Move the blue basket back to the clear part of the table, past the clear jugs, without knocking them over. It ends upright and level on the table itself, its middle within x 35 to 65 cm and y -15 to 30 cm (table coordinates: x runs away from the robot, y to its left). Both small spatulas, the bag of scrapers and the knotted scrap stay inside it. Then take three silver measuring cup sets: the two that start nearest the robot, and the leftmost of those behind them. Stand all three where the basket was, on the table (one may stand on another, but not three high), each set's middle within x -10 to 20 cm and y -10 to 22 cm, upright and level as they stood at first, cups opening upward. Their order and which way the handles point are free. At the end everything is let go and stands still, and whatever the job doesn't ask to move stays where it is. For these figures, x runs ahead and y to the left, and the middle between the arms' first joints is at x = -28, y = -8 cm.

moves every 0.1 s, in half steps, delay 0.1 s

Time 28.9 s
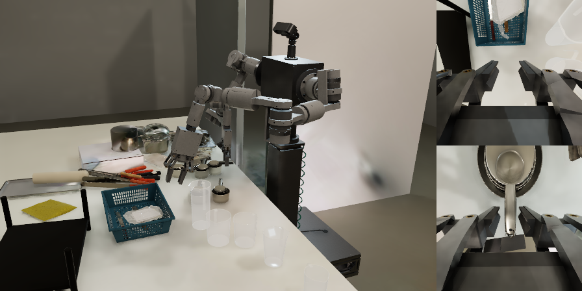C520 R509713755499600500484500599018e504669815 L456658581468595495589531533036e549578549

R500500500500500500483
R500500500500500500483
R500500500500500500483
R506492500
R513486500
R509474499
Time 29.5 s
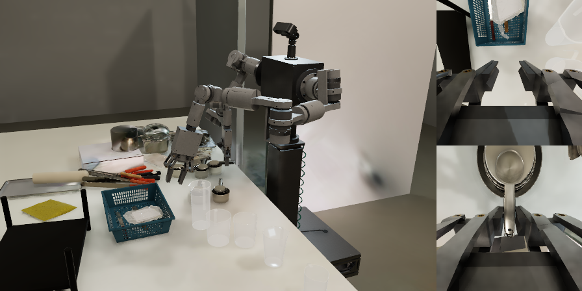C520 R510712756500600500484500599018e504668814 L456658581468595495589531533036e549578549

R504462500
R501476498
R501494498e490496498
hold
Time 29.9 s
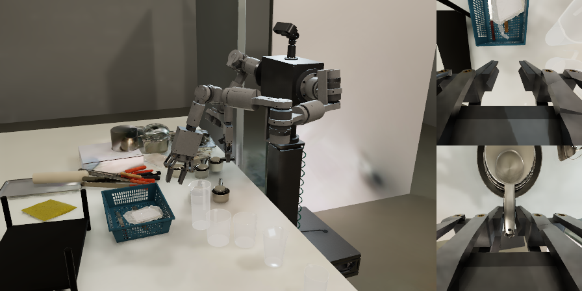C520 R511707756500600500484500599018e503668811 L456658581468595495589531533036e549578549

hold
hold
hold
R512500490500492500490
R525498477500482500490
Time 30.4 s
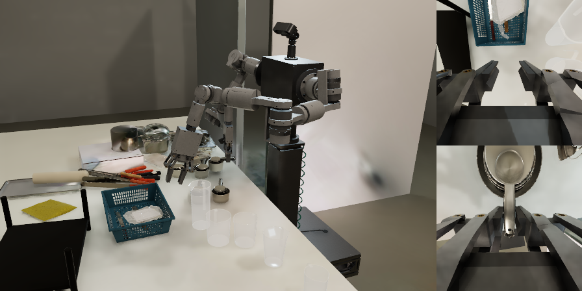C520 R511707755499600501482499598018e503667809 L456658581468595495589531533036e549578549

R541496460498468499490
R552496447498458499490
R553498432500452500490
R552498423500448500490e484472423
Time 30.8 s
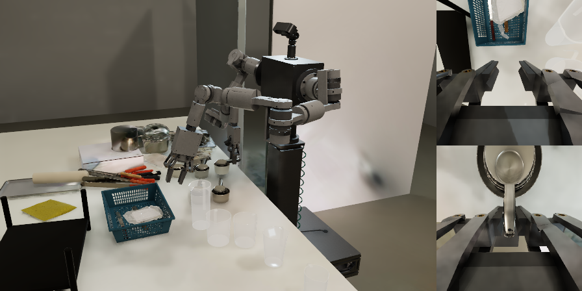C520 R521707745500600500455500589018e502665799 L456658581468595495589531533036e549578549

R541496417498448499490e476464421
R534496414498446499490
R524496407497446501490
R517498402499448502490
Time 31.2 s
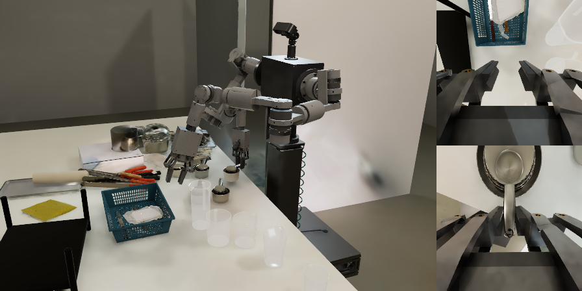C520 R529707727500600499423500564018e499657783 L456658581468595495589531533036e549578549

R509498397500448500490
R501498394500448500490
R493500399500454500490
R490500407498460499490
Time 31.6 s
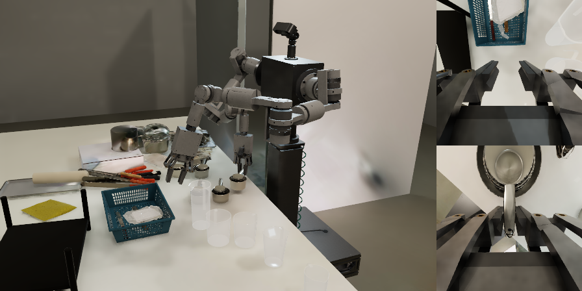C520 R529707705500600500405500530018e498648769 L456658581468595495589531533036e549578549

R492512435498474499490
R495524462499486502490
R499526485500494500490
R501522496e519514507
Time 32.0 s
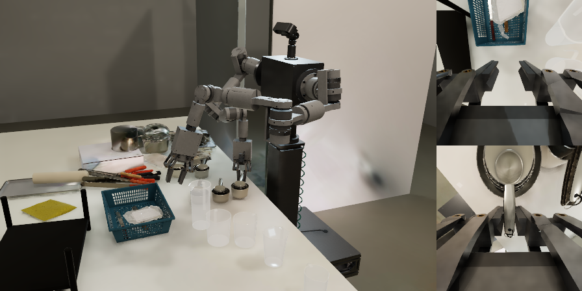C520 R528711696500600500402500517018e498643762 L456658581468595495589531533037e549578549

R500514500e517514506
R500506500
hold
hold
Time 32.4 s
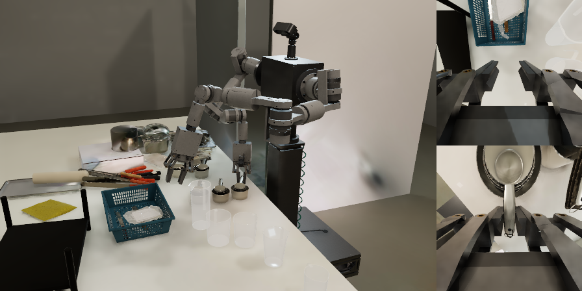C520 R528713696500600499401500517018e500644763 L456658581468595495589531533037e549578549

R500498500500498500524
R500498500500498500524
R500498500500500500522
R500500500500500500507
hold
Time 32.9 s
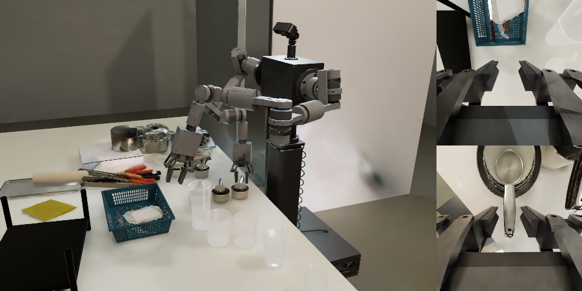C520 R528713696500600499401501517040e500644763 L456658581468595495589531533037e549578549

hold
R500482500
R500462500
R499438502
R499422504
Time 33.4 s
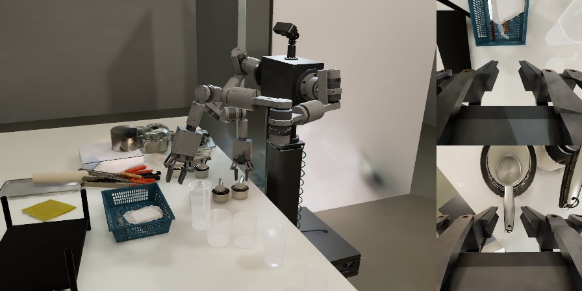C520 R528706696501600500401501517040e499642762 L456658581468595495589531533037e549578549

R481416523
R466416545e478494507
R455440558e476510523
R456464561
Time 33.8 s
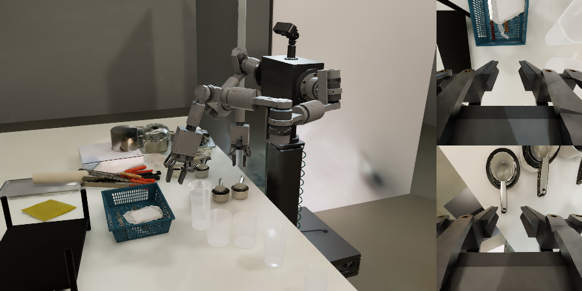C520 R523689703501600498401501516040e494639762 L456658581468595495589531533037e549578549

R465480549
R474484535
R487492519
R496498505
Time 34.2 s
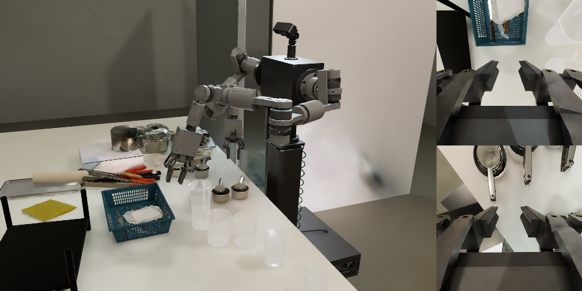C520 R516686711500600499401500517040e490641766 L456658581468595495589531533037e549578549

hold
hold
hold
hold
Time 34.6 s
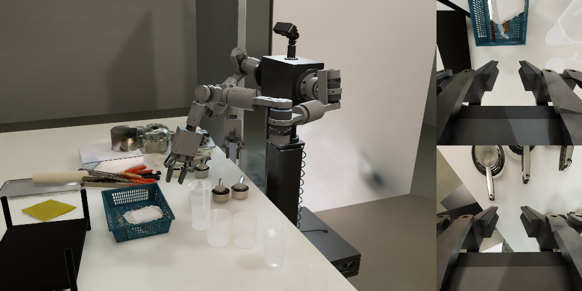C520 R516686711500600499401500517040e490641766 L456658581468595495589531533037e549578549

hold
hold
hold
hold
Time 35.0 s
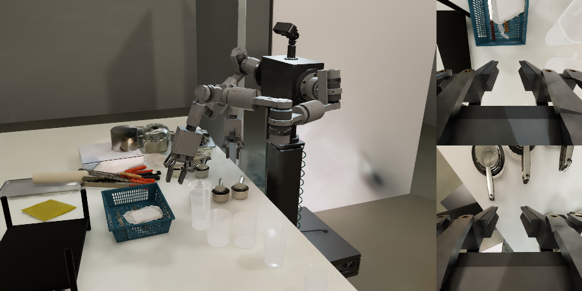C520 R516686711500600499401500517040e490641766 L456658581468595495589531533037e549578549

hold
hold
hold
hold
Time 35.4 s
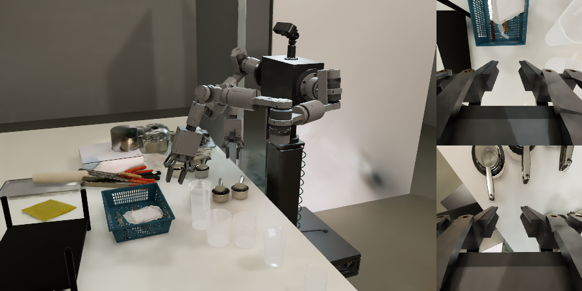C520 R516686711500600499401500517040e490641766 L456658581468595495589531533037e549578549

done
